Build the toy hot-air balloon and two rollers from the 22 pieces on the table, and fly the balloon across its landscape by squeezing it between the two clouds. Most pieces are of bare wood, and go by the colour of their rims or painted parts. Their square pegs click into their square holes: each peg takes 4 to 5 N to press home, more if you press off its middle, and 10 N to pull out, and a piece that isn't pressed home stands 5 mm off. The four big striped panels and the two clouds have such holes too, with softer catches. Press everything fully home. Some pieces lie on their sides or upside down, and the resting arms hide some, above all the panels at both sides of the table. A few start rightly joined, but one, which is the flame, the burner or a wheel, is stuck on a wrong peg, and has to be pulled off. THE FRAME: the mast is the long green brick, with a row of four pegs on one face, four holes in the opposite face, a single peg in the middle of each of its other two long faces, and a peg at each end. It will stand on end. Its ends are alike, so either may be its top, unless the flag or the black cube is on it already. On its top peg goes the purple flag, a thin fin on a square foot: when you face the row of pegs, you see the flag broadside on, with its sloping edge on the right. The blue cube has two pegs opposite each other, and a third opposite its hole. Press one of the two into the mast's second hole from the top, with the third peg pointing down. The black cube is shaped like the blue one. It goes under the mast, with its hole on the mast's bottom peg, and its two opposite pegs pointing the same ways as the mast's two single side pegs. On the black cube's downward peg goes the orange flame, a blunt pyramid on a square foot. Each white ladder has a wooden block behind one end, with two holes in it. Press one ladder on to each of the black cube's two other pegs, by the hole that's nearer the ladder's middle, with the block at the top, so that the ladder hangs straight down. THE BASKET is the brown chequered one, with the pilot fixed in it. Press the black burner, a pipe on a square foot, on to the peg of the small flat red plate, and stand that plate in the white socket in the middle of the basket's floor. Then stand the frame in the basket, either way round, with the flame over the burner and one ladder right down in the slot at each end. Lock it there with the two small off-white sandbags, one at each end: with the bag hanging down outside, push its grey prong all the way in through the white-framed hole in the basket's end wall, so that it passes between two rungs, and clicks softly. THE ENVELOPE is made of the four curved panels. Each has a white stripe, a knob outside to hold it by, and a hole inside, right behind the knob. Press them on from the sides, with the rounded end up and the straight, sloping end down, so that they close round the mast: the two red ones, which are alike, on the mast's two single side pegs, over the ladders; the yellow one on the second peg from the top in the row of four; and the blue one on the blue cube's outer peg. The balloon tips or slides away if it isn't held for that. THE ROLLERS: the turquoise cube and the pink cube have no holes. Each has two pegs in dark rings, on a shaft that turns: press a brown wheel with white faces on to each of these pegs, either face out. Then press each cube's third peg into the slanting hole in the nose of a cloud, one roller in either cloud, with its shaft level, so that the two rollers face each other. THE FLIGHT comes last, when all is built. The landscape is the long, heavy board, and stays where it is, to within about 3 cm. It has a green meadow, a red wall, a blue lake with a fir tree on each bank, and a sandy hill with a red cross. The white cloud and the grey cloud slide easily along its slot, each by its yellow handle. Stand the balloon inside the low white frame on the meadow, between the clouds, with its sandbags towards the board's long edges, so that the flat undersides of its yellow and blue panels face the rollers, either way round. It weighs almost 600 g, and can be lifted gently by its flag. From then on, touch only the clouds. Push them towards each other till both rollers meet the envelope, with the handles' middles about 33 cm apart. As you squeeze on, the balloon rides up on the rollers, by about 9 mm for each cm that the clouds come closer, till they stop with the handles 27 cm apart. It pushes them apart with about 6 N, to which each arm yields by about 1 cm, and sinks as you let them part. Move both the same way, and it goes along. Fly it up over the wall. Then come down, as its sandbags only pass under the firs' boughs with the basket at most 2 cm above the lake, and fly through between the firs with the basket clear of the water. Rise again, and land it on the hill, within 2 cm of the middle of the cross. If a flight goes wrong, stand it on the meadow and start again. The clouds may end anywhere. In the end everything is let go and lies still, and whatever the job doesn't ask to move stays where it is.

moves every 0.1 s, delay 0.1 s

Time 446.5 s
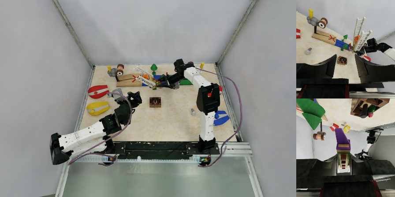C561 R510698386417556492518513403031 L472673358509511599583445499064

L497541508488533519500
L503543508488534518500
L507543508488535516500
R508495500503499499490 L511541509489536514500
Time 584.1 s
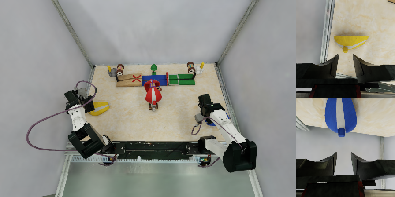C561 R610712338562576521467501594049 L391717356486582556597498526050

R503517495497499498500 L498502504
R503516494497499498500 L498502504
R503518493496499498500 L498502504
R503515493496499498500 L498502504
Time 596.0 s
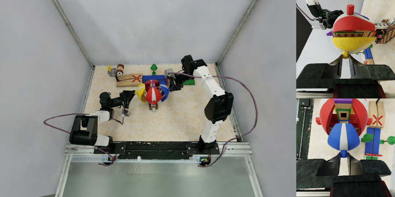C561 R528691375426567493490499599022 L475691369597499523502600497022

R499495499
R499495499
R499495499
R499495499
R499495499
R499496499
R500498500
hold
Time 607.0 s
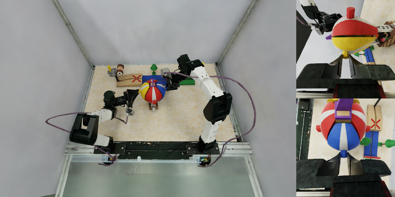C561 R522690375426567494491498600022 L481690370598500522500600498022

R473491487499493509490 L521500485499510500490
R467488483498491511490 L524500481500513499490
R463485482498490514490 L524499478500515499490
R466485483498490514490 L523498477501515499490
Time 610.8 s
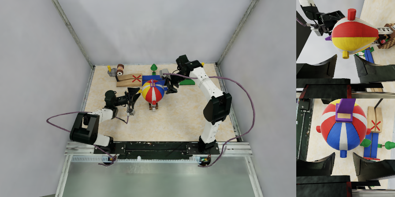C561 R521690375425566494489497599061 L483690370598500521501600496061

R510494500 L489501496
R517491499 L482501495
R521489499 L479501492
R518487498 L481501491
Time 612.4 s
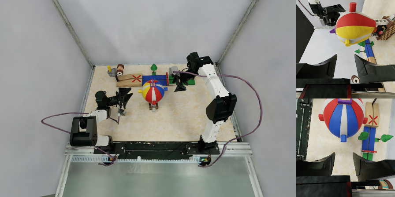C561 R534686376426567496489494599061 L470688369598499521502600499061

R498496500496501501500 L499508494
R498497500496501501500 L499508494
R498499501496501501500 L499508495
R498499500496501501500 L499508495
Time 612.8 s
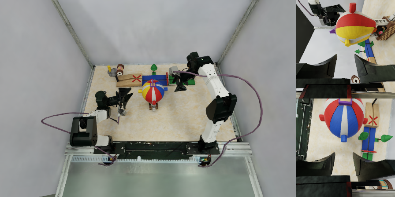C561 R534685376426567496489494599061 L470688369598499521502600499061

R498499500496501501500 L499508495
R498499500496501501500 L499508495
R498499500496501501500 L499508495
R498499500496501501500 L499507495
R498498500496501502500 L499503497
R498499500497501501500
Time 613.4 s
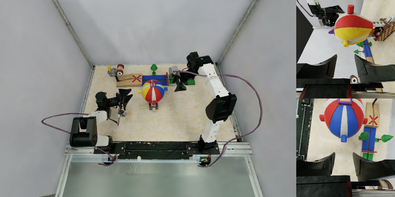C561 R534685376426567495489495599061 L470690367598499521501600497061

hold
hold
hold
R500486500 L498500507493498497500
R501475500 L496499513487497492500
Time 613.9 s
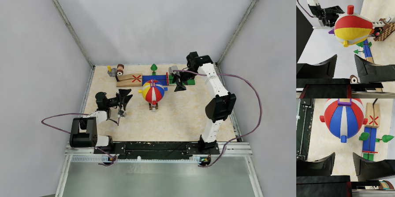C561 R533685376426567494489497599061 L470690367598499521501600497061

R501468500501506502500 L495497519481495489500
R501470496500511504500 L494497524478494486500
R496477493500517505505 L494491524478493485500
R491475493503521507505 L494486526479492485500
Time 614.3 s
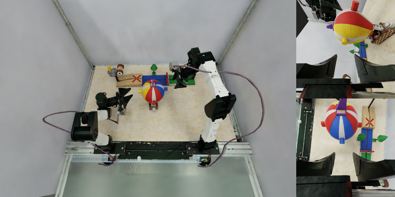C561 R533678377424565499496498600062 L469693371597495524511596476061

R485473497508524508506 L494483528480492484500
R481472503511526508500 L494482530480491484500
R478476510512527507500 L494486530479491483500
R479480515511528507500 L494488530478491483500
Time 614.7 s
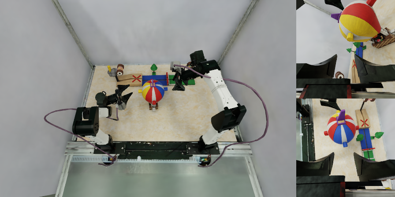C561 R529671371421559516517495598068 L468690377594490532524587457061

R481481519511530507505 L494487530478492483500
R483480520511532507505 L494487530478492483500
R484477520513533507505 L494488530477492483500
R485474519513533508500 L494491530476491483500
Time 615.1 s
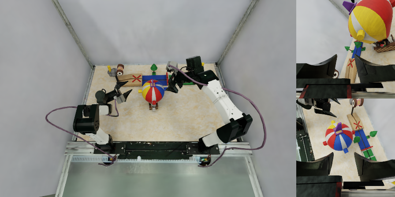C561 R522670372425555536538493592073 L466688383590485540537573443061

R487473519514534509500 L494493531475491482500
R489473520514535509500 L495495531474491482500
R490473520513535510505 L494496532474492482500
R491472519514536510505 L494496532474492482500
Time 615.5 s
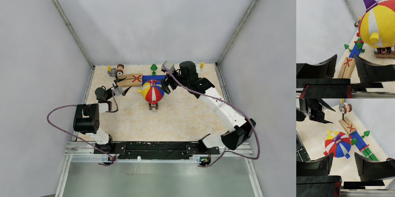C561 R515666372433549555559490580075 L464686390585484550550553431061

R493471518514536511505 L494496532475492483500
R495471517514537511500 L495496530475492483500
R497469517514537512500 L495496530475492483500
R498470517513538512500 L495496530475492483500
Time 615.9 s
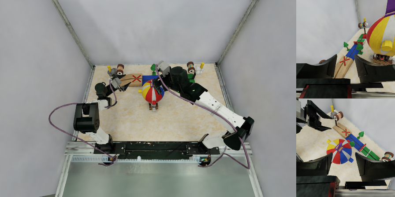C561 R509662372445541573576488564080 L463685397580486558560529425061

R497472517513538512500 L495496530475491483500
R496472517512537512500 L496497530475492483500
R501471516512530511500 L497498523481493487500
R504466514512529512500 L498499517488495491500
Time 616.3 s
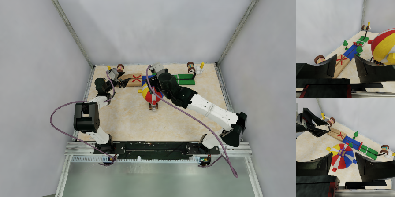C561 R503661373463536586589488544080 L461684403574490566567504426061

R506466512512527512500 L500500511493497494500
R503467510512526512500 L501497510498498496500
R503473508510521510500 L502494510500498497500
R506481507509519509500 L502493510501498498500
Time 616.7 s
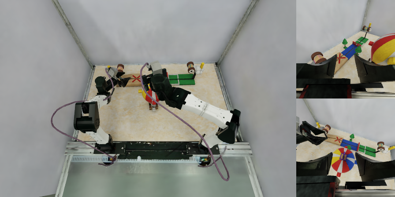C561 R502657374476529592595490528080 L461686404573492568568497426061

R508485507508518508500 L502491509502498498500
R506487505508517508500 L501491509502498498500
R504490504508516508500 L501490509503498498500
R504490504507514508500 L502490509503499498500
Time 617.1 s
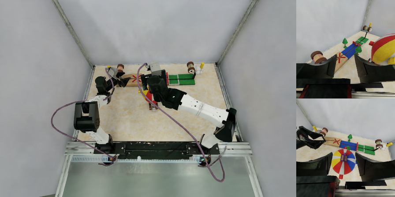C561 R501657374483527595598491519080 L461686404573493568568496427061

R506487504507512507500 L502490509503499498500
R508487504506510506500 L502490508503499499500
R508487503506509505500 L502490508503499499500
R507488503505508505500 L502490508503499499500
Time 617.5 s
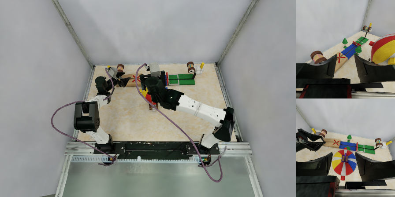C561 R501657375486525596598493516080 L461687404573493568568495427061

R507488502505508505500 L502490508504499499500
R507489502505508505500 L502489508504499499500
R507489502505508504500 L502489508504499499500
R506489502505508504500 L502489508504499499500
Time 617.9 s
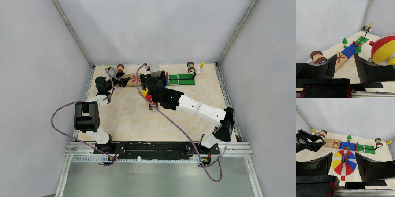C561 R501657375487524596599494515080 L461687404573493568568495427061

R506489502505507504500 L502489508504499499500
R506489502505507504500 L503489508504499499500
R506489502505507504500 L502490508504499499500
R506489502505507504500 L501492506503499499500
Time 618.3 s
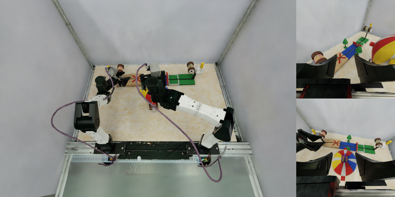C561 R501657375487524596599494515080 L460685405572492569569496428061

R506489502505507504500 L501494504
R506490502505507504500 L502493503
R506490502505507504500 L502494503
R506490502505507504500 L502494504
R506490501504507504500 L502493503
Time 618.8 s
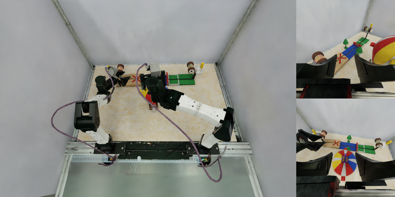C561 R501657375487524596599494515080 L460686405572492569569496428061

R507490501504507503500 L502493503
R507491501504507503500 L502493503
R507491501504507503500 L502493503
R507491501504507503500 L502493503
R507491501504507503500 L501494503
R507491501504507503500 L501496502
R507490502504507503500 L500498501
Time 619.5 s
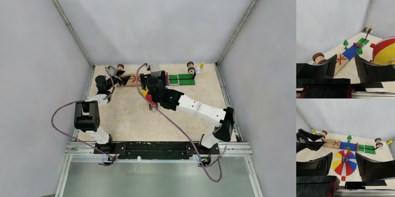C561 R501657375487524596599495515080 L461684406572490569569497428061

R506491502504506503500
R505492502504505503500
R505493501503505502500
R505495501503504502500
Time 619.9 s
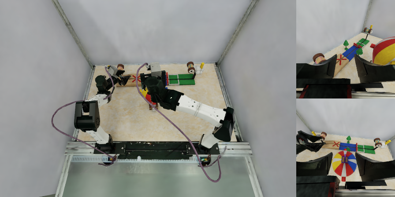C561 R502655375489522597599496512080 L461684406572490569569497428061

R505496501502504501500
R504496501502504501500
R505497501502504501500
R504497501502503501500
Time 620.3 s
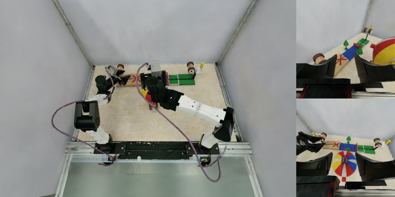C561 R502655375489521597599496512080 L461684406572490569569497428061

R504497501502503501500
R504497501502503501500
R504497500502503501500
R504497501502503500500
R504498500502503500500
R504498500502503500500
R504498500501503501500
R505498501501503500500
R505498501501503500500
R506509502502504500500
R506518502502504500500
R507525503502504500500
R508520502501504500500
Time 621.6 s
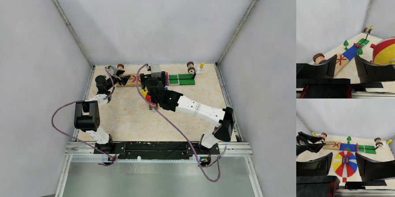C561 R501660375490522597599496512080 L461684406572490569569497428061

R508512503502504501500
R508507503503504502500
R508510503502504502500
R509511502502504501500
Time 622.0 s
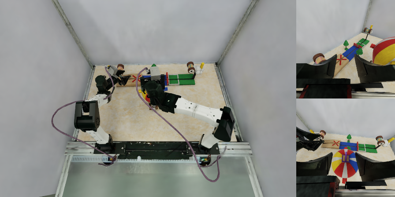C561 R501664375490522597599496512080 L461684406572490569569497428061

R509506502502504501500
R508506502502504501500
R509507502502504501500
R509509502502505500500
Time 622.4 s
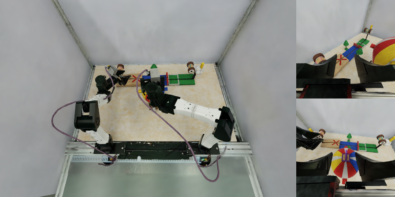C561 R501666375489521597599497511080 L461684406572490569569497428061

R509509502502504500500
R509505502502504500500
R509503503502504500500
R509502502501504500500
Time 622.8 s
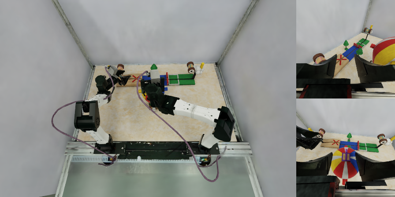C561 R501668375490521597599497511080 L461684406572490569569497428061

R509502502501504500500
R509502502501504499500
R509502502501504499500
R509502502501504499500
R509503502501504499500
R509502502501504499500
R509503502501504499500
R509502502501504499500
R509502502501504499500
R509502502501504499500
R509502502501504499500
R509502502501504499500
R508503501501504499500
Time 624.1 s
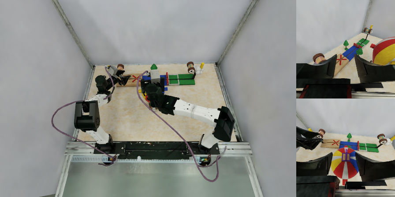C561 R501668375491520597599497510080 L461684406572490569569497428061

R507502501
R505500501
R503499501
R503499500500500500460
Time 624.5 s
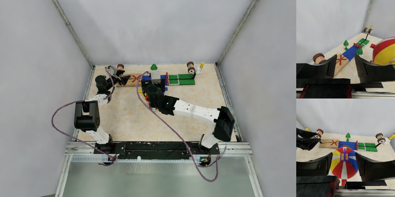C561 R502669375493520598600496508080 L461684406572490569569497428061

R502499500500500500460
R502499500500500500460
R502499500500500500460
R502499501500500500464
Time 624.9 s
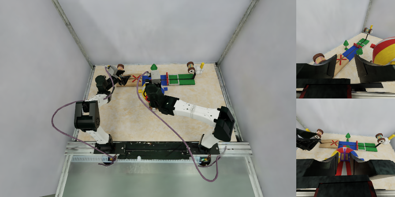C561 R502669375493520598600497508018 L461684406572490569569497428061

R502499500500500500483
hold
hold
hold
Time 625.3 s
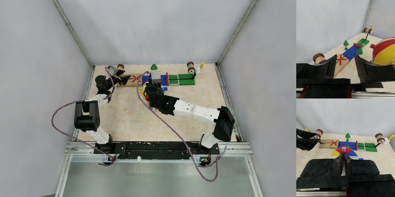C561 R503669376493520598600496508005 L461684406572490569569497428061

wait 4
R500491500502500503496
R498482500504501507496
R499482500504501506496
R499482500504501506496
R499483500504501506496
R499483500504501506496
R499483501504501506496
R500483501504501506496
R500483501504501506496
R499483500504501506496
R499483500504501506496
R499483500504501506496
R500483501504501506496
R500483501504501506496
R500483501503501506496
R500483501503501506496
R500483501503501506496
R499483500503501506496
R499483500503501506496
R499483500503501506496
R500483501503501506496
R500483501503501506496
R500483501503501506496
R500483501503501506496
R500483501503501506496
R500483501503501506496
R500484500503501506496
R500484500503501505496
R499485501503501505496
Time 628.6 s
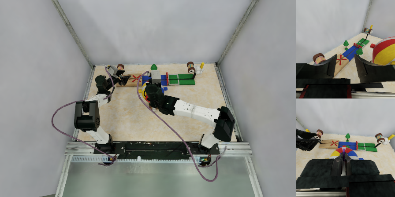C561 R503668375493519598600497507005 L461684406572490569569497428061

R500485501503501505496
R500485501503501505496
R500485501503501505496
R500486501503501505496
R500486501503501505496
R500486501503501505496
R500487501503501504496
R501487501503501504496
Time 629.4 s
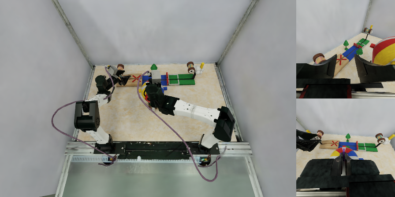C561 R503668376493519598600498507005 L461684406572490569569497428061

R501487501502501504496
R501488501502501503496
R501488501502501503496
R501488501502501503496
R501488501502501503496
R501488501502501503496
R501488501502501503496
R501488501502501503496
R501488501502501503496
R500489500502500503496
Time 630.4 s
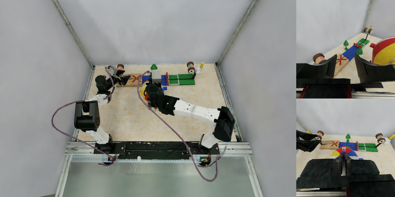C561 R503667376494518598600499507005 L461684406572490569569497428061

R500491500
R500495500
R499498500
R499499500
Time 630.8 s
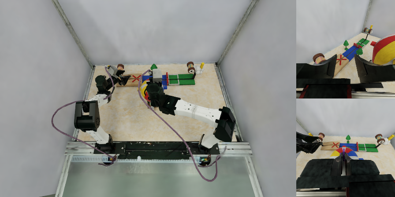C561 R503665376493517598600501507005 L461684406572490569569497428061

R499500500
hold
R499493500
R498486500
R498479500
R499477500
R500481499
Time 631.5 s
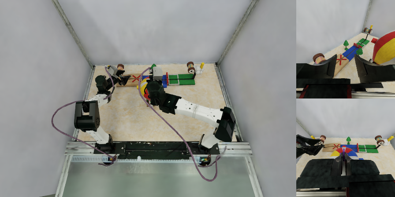C561 R503657376493514599600505506005 L461684406572490569569497428061

R500486499498499495496
R500489498497499494496
R499489498497499494496
R497489499497499494496
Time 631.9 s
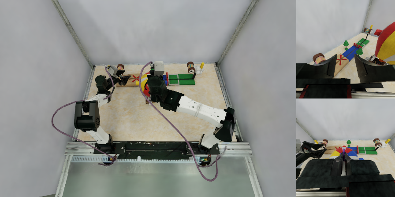C561 R504648376494513599600506505005 L461684406572490569569497428061

R496490499497499494496
R500489501496498493496
R504490503496498492496
R514501506495498491496
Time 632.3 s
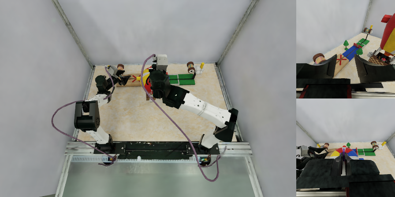C561 R507636375495512599600509504005 L461684406572490569569497428061

R522511507495498490496
R529521510495498490496
R535523509495497490496
R533525512495496492496
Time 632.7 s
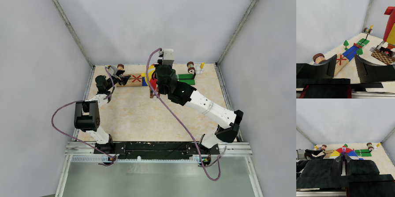C561 R517634378499512599600506501005 L461684406572490569569497428061

R528526516495495492496
R521529522495494492496
R516533527495493492496
R511533530495492493496
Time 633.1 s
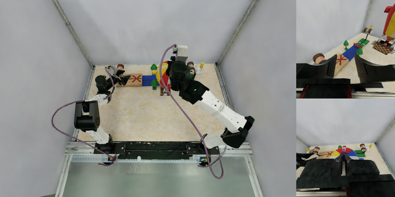C561 R532635383503513599600504497005 L461684406572490569569497428061

R509530532496491495496
R508524533497491496496
R508522535498491497496
R507521537498492497496
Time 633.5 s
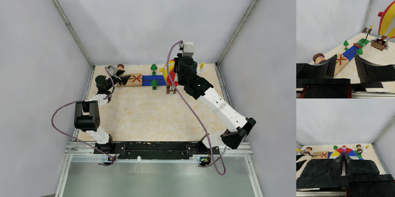C561 R542638391503516599600501496005 L461684406572490569569497428061

R505524539498492497496
R502526543498492497496
R500528547497491497496
R499525549498492497496
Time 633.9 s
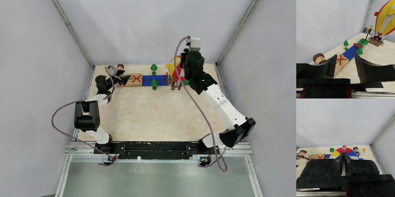C561 R550641400505516599600500495005 L461684406572490569569497428061

R499519549499492498496
R496510549501492499496
R495504550503492500496
R491500538504492500496
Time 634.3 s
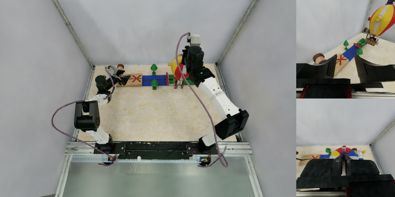C561 R554646412504521598600498496005 L461684406572490569569497428061

R487502537504493500496
R484505534503493499496
R483506536502494499496
R486507530502494499496
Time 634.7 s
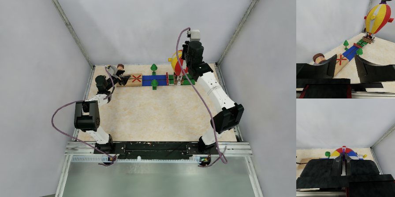C561 R554645420503519598600498497005 L461684406572490569569497428061

R488508527502494499496
R489507524501495499496
R489505524502495499496
R488506523502495499496
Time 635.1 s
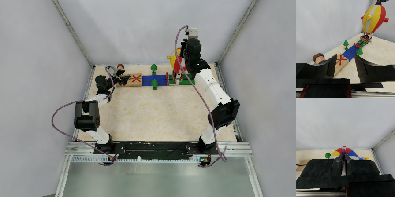C561 R553645425503518598600498497005 L461684406572490569569497428061

R489509521501495499496
R489510521500495499496
R490510522500495499496
R490510520500495499496
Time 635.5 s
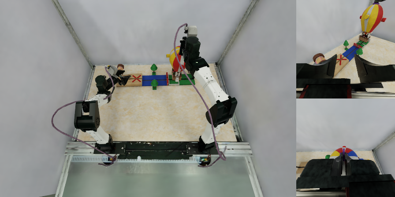C561 R552645428503517598600498497005 L461684406572490569569497428061

R491511516500495499496
R491512513500495499496
R491512511499495499496
R490512511499495499496
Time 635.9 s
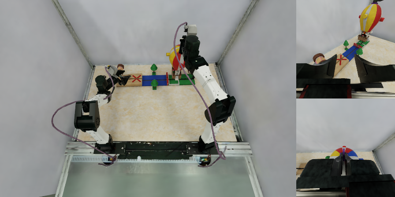C561 R552645429503517598600499497005 L461684406572490569569497428061

R490512511499495499496
R490512511499495499496
R490512511499495499496
R490513511499495499496
R491512510499495499496
